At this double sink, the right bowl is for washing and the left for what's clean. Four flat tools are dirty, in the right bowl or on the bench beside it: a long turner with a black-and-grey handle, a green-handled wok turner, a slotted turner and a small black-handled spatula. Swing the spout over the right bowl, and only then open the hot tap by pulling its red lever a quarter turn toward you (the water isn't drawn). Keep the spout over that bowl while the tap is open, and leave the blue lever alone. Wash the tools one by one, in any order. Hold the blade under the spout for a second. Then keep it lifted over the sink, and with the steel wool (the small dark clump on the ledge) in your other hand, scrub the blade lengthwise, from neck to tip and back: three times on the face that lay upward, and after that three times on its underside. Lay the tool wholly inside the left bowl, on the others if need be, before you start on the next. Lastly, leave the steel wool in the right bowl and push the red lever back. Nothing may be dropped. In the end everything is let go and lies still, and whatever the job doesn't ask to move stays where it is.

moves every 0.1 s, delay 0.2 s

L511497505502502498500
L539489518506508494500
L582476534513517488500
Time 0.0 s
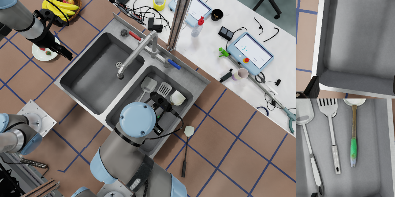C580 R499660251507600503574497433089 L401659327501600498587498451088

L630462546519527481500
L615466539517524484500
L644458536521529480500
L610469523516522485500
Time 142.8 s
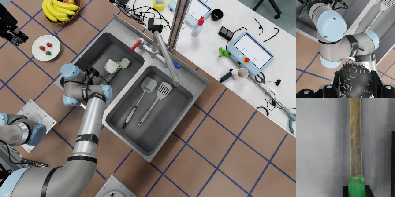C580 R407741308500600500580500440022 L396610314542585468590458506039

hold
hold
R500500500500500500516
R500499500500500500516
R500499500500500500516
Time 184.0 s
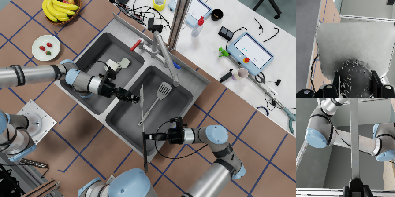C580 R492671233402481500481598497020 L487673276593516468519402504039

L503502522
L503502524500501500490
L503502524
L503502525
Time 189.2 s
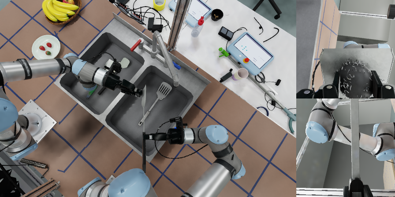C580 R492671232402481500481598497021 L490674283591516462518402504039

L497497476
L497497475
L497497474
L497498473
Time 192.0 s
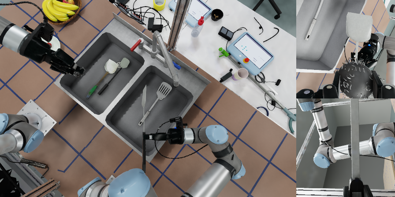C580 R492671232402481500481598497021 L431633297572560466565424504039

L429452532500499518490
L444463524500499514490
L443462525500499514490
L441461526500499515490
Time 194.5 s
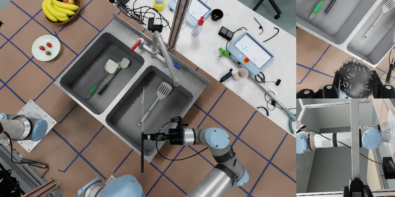C580 R490672233400499501499600496021 L383600321542585469590458506039

R490499502498503466490
R490499502498502465490
R490499502498502465490
R491499502498502465490
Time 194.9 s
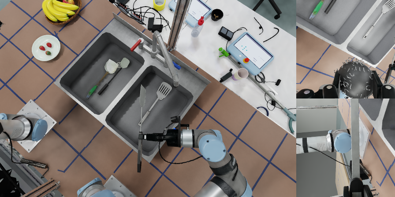C580 R488672233404527503527596494021 L383600321542585469590458506039

R491499502499502466490
R493499501499502474490
R494499501499502475490
R494499501499502477490
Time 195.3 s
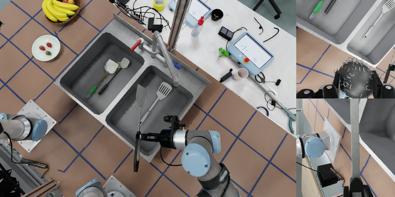C580 R485672234417556504556583492021 L383600321542585469590458506039

R494500501499501478490
R494500501499501479490
R495500501499501480490
R495499500499501481490
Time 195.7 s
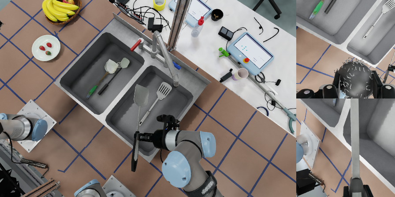C580 R484672234428569504568572490021 L383600321542585469590458506039

R496499500499501482490
R496499500499501483490
R496499500499501485490
R496500501499501486490
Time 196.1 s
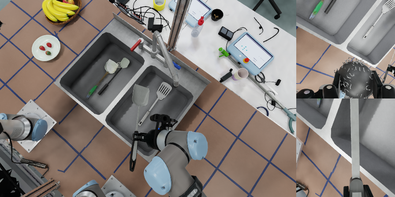C580 R483671234440580504579560489021 L383600321542585469590458506039

R496500501500501486490
R497500501500501486490
R497500500500501489490
R498499500500501489490
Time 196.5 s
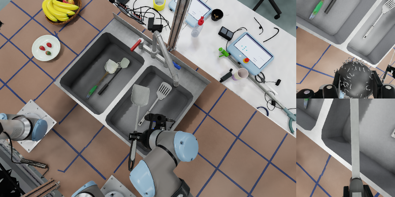C580 R482671234451587504586549488021 L383600321542585469590458506039

R497499500499501489490
R497499500499501488490
R497499500499501488490
R497499500499500487490
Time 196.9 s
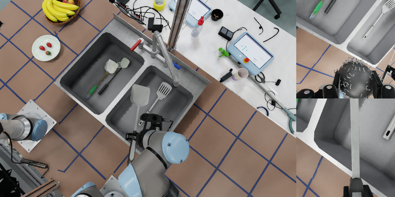C580 R482671234459591504590541487021 L383600321542585469590458506039

R497500500499500489490
R498500500500500492490
R499500500500500495490
hold
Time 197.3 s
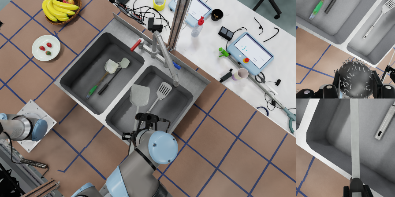C580 R481671234469595503594532486021 L383600321542585469590458506039

hold
hold
hold
hold
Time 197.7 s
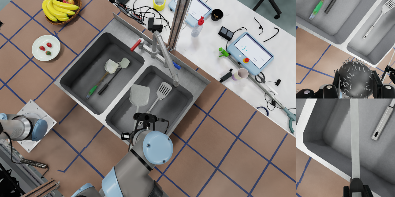C580 R481671234471596503595530486021 L383600321542585469590458506039

R500499503
R501498513499501499490
R501496528497503498490
R501494547495504497490
R498493568494506495490
R493495588493508494490
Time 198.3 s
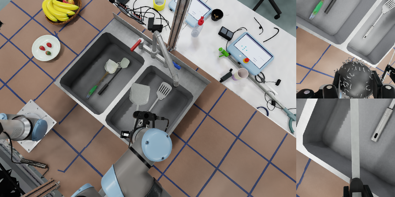C580 R481671238472596502595528484020 L383600321542585469590458506039

R483499607492510492490
R470506622492511491490
R472507598494509492490
R458514606495510491490
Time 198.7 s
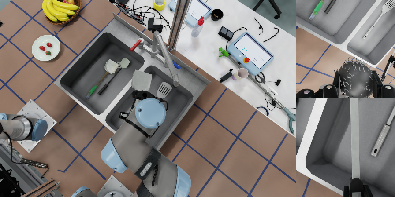C580 R479669259477597498595522476020 L383600321542585469590458506039

R443521612496510491490
R451519590497508493490
R434527599498510492490
R417535601499511491490
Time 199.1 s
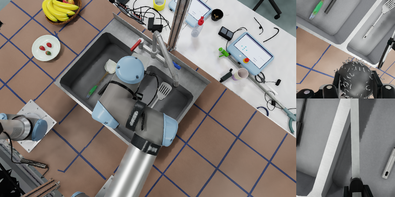C580 R471672282483598495594515469021 L383600321542585469590458506039

R430530580499509493490
R414537583500510492490
R402542580501510492490
R420535562501508494490
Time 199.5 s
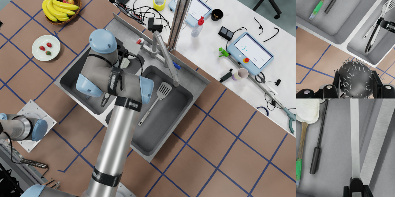C580 R455679305490599495592508461021 L383600321542585469590458506039

R409540560501508494490
R407542553502508495490
R405543548502508495490
R412540539502508496490
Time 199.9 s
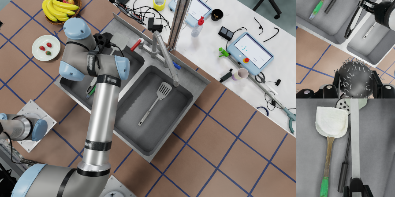C580 R431688323496600496589502454021 L383600321542585469590458506039

R431532528502506497490
R453522518501504498490
R473514510
R486508505
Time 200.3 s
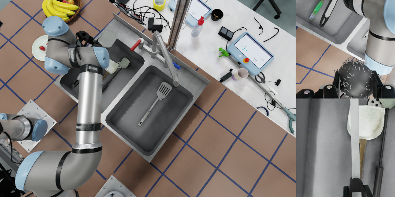C580 R413696331498600498586500449021 L383600321542585469590458506039

R494504503
R497503501
R499502501
R500502500
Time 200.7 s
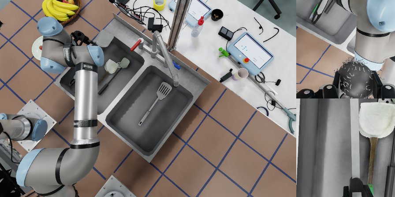C580 R408698333499600499585500448021 L383600321542585469590458506039

hold
hold
hold
hold
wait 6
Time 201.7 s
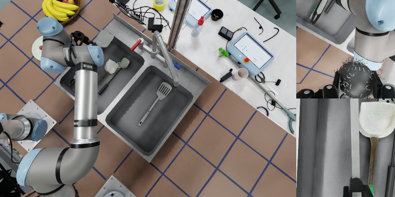C580 R408699333499600498585500448021 L383600321542585469590458506039

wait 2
R500510502
R499537505501500500490
R499572506502499499490
R499603504
R500615499
R500603495
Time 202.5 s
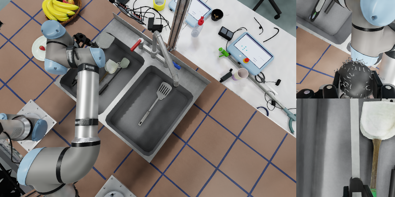C580 R408707334499600499585500448021 L383600321542585469590458506039

R500574494
R500546495
R500525497
R500513498
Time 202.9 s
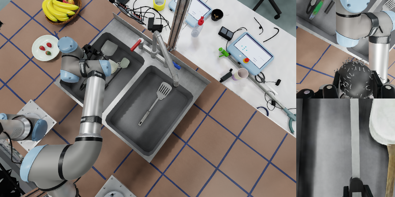C580 R408730334500600500586500448021 L383600321542585469590458506039

R500506499
R500503499
R500502499
hold
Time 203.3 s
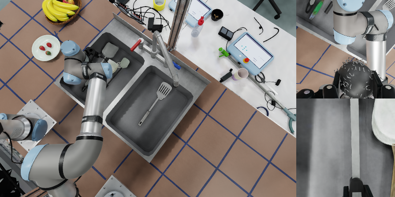C580 R408735334500600500586500449021 L383600321542585469590458506039

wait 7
R499502500501500499490
R499504500
R499506500
R499506500
R499506500
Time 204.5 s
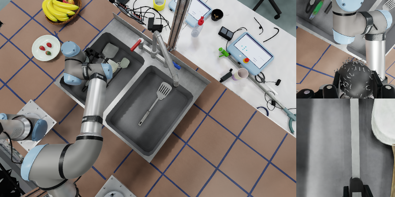C580 R408736333501600500586499449021 L383600321542585469590458506039

R499507500
R499507500
R499508500
R499507500
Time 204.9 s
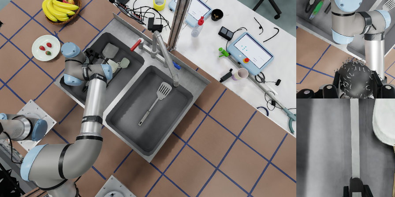C580 R408737333501600501586500449021 L383600321542585469590458506039

R499507500
R499506500
R499506500
R499506499
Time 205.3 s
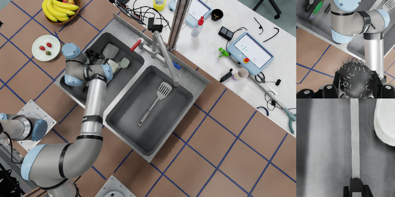C580 R408738334501600501586500449021 L383600321542585469590458506039

R499506499
R499506499
R499506499
R499506500
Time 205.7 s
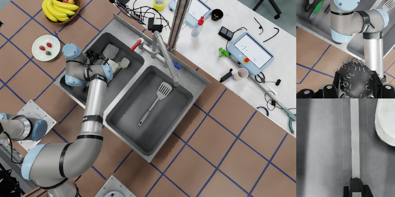C580 R408739334501600501586500449021 L383600321542585469590458506039

R499506500
R499506500
R499505500
R499504499
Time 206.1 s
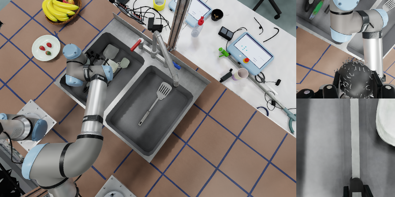C580 R408741334501600501586500449021 L383600321542585469590458506039

R500503499
R500502499
hold
hold
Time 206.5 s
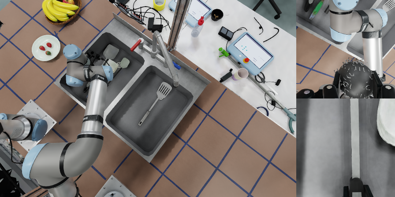C580 R408741333501600501586499449021 L383600321542585469590458506039

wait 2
R499500500500500500518
R499499500500500500518
R499499500500500500518
R499499500500500500518
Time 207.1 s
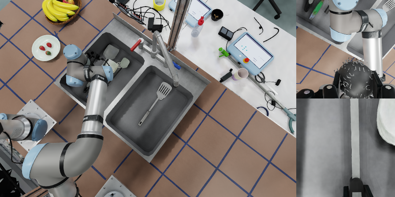C580 R408741333501600501586499449021 L383600321542585469590458506039

R500499500500500500515
hold
R500489500
R500478500
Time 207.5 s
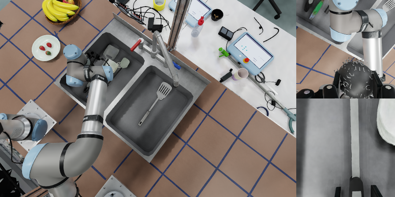C580 R408741333501600501586499449039 L383600321542585469590458506039

R515466489
R531456477
R546451465
R557449457500502500500
R546460465
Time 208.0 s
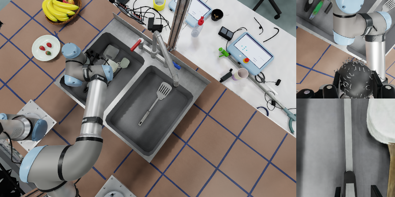C580 R412734330501600500586499449039 L383600321542585469590458506039

R549459463
R551459461500503501500
R556455457500503501500
R561451454500503501500
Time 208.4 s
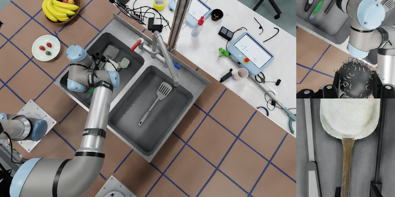C580 R423725322501600500585499448039 L383600321542585469590458506039

R548461463
R549460462500503500500
R550459461
R556455457500503500500
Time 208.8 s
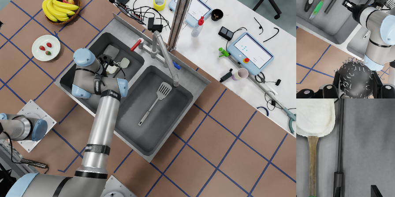C580 R437713311501600500584500445039 L383600321542585469590458506039

R560452453500503500500
R548462463
R549461461500503500500
R550460460
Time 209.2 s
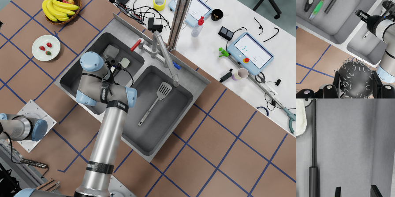C580 R449704302501600500583500444039 L383600321542585469590458506039

R540468468
R529476477
R517486486
R508492493
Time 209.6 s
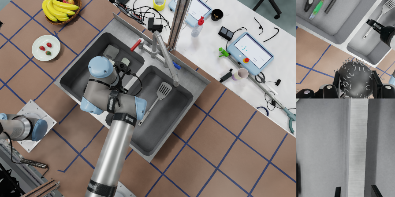C580 R461695293501600500581499442039 L383600321542585469590458506039

R504496496
R502498498
R501498499
hold
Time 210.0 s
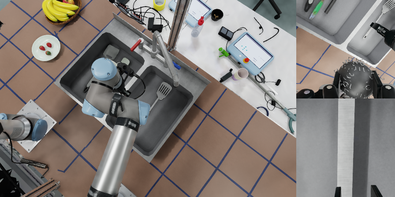C580 R463693291501600500581499442039 L383600321542585469590458506039

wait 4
R510509497
R533535488
R563569471
R588601450
R576588454
R579597438499501501500
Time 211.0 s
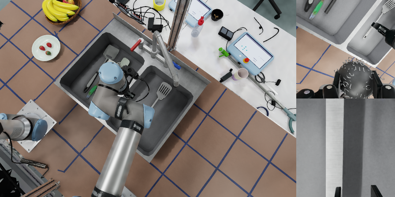C580 R470700288501600500581500442039 L383600321542585469590458506039

R555571451
R552572444
R541560450
R529545461
